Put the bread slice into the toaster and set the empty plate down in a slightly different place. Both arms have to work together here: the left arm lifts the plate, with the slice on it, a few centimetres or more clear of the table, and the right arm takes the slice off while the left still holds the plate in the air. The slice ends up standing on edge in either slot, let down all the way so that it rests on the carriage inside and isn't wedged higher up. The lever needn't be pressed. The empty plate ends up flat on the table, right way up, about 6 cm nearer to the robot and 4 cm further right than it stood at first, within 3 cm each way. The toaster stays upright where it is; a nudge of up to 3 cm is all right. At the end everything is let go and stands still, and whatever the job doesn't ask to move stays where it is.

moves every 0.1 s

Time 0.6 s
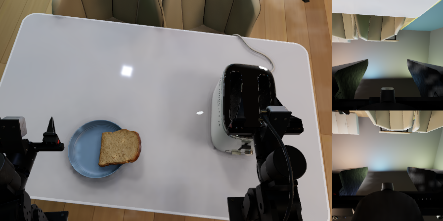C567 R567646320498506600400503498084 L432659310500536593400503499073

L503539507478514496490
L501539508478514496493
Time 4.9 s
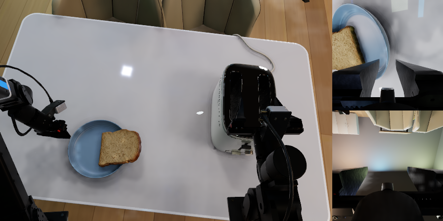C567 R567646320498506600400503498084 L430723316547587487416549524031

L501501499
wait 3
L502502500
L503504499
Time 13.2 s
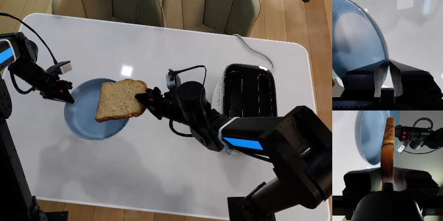C567 R490667327419539544459409504019 L440695337550585485418552523007

R499495502 L499502499
R499495503 L499501500
R499496503 L498501500
R499496502
R500496502
R500496502
R500496502
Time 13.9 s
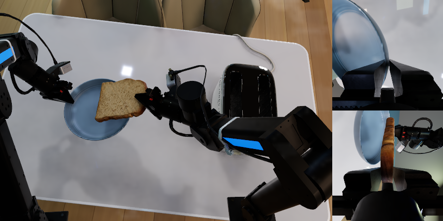C567 R490667327419539544459409504019 L440695337550586485418552523007

R499497502
R500497502
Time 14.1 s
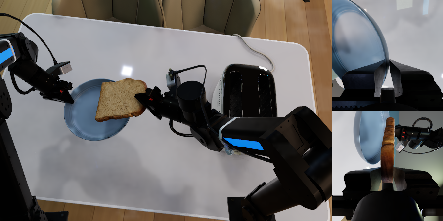C567 R490667327419539544459409504019 L440695337549586485418551523007

R500497502
R507495503501501498490 L501503495
R514492505501501495490 L501507491
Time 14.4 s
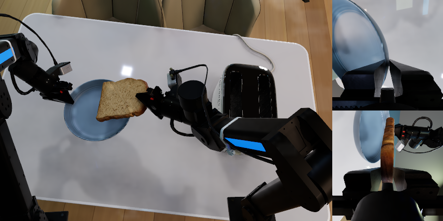C567 R491666328420540545457410504019 L440696336549586485418552523007

R532487507500500488490 L502515482500500501494
R545484508498500481490 L503521476
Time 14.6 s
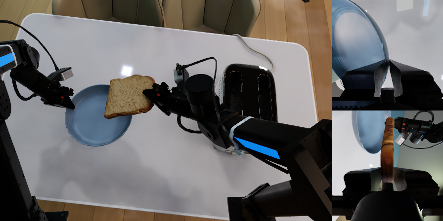C567 R498662330423545546451413504019 L440699331549586484417552523007

R555484508497500477490 L503525472502500502494
R558488505495499474490 L503526471502500503494
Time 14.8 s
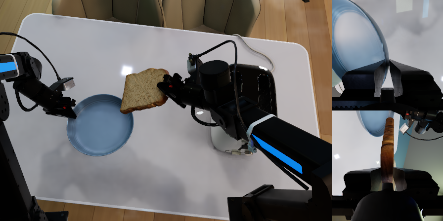C567 R508658333431556546439421505019 L441704325548586484417551523007

R560491504494498473490 L503526471502500503494
R560491503495498473490 L504527471502500503494
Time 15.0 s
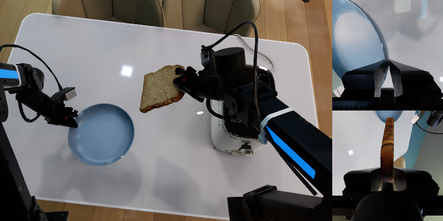C567 R519655334441567544427432507019 L442709319547587484416550523007

R560494504495499473490 L505527471502500502494
R560496505495499472490 L504527471502500502494
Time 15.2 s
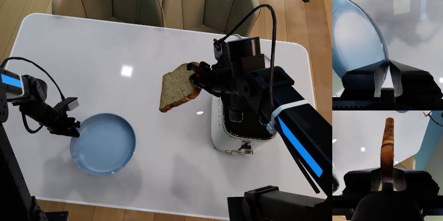C567 R530654336453577543417444509019 L443714313546587484416549524007

R560499505495499471490 L503527473502500502494
R560502505495499471490 L503527473502500502494
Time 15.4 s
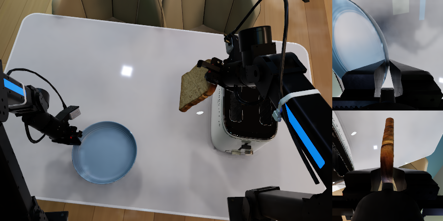C567 R541653338467585541409460510019 L444718307545588485416548524007

R557503505496499472490 L503526477
R553503505496499474490 L503524482502499502494
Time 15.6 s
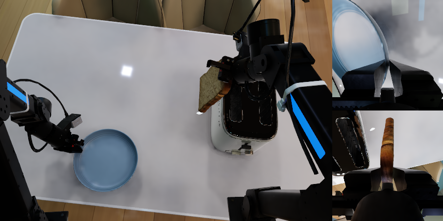C567 R551654339481590539404476510019 L444723303545588485415547524007

R545503505496500478490 L502521490
R540502505497500480490 L501518495
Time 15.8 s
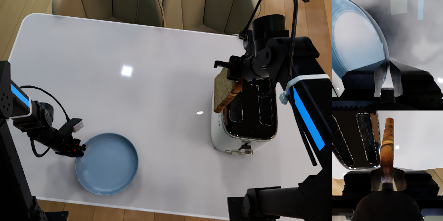C567 R559654340493592538401489510019 L445727301544589486415546525007

R532501504498500484490 L501514498
R527500503498500487490 L501512498
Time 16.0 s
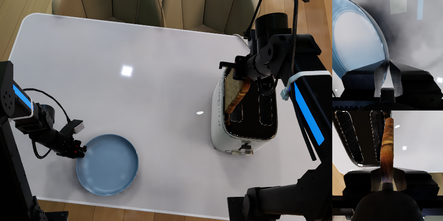C567 R564655341502593537401498510019 L445729301544589487415546525007

R519500502499500491490 L501509498
R513500502499500493490 L501507499
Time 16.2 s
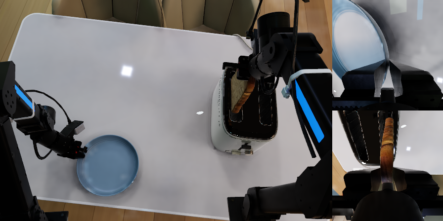C567 R567655342506593536400503509019 L445731301544589487415546525007

R507499501499501496490 L501505499
R504499501 L501503499
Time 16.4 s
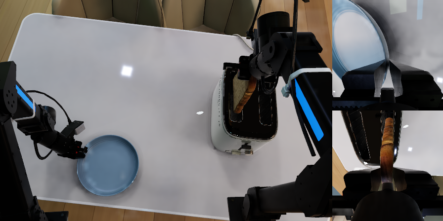C567 R568655342507593536401504509019 L445732301544589487415546525007

R503499500 L501502498
R503499500 L501501498
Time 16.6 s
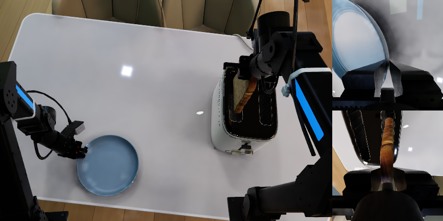C567 R568655342508593536401505509019 L445732301544589487414546525007

R503499500 L501501498
R503499500 L501500498
R503499500 L501500498
R502499500 L501500498
hold
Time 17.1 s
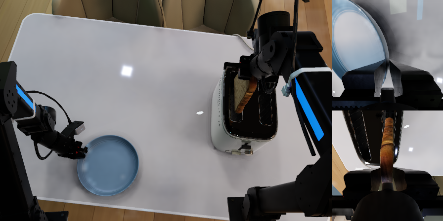C567 R568655342508593536401505510019 L445732301544589487414546524007

hold
hold
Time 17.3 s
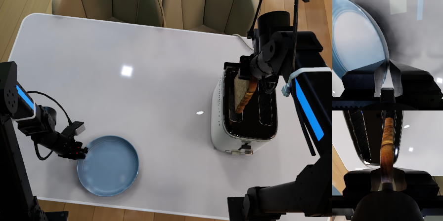C567 R568655342508593536401505510019 L445732301544589487414546524007

hold
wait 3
R501502501 L500500500500500500522
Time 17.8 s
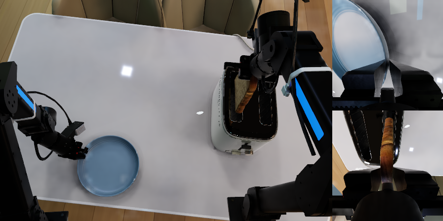C567 R568655342509593535401506510019 L445732301544589487414546524008

R501504502502500500490 L500500500500500500522
R502510504 L499501500499500501517
